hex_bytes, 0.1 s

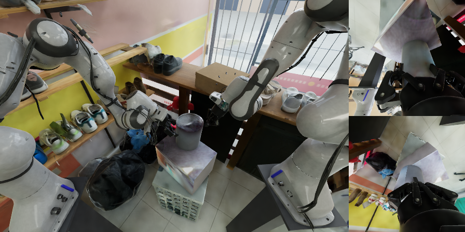R 181 662 617, -39 92 4, 12 9 -99, 0. L -5 673 588, 59 80 6, -10 1 99, 88. Camera 624, -2 69 73, 100 2 0

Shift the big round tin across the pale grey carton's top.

7FA7EC805800800800FEB81081C8037FA8077FA000
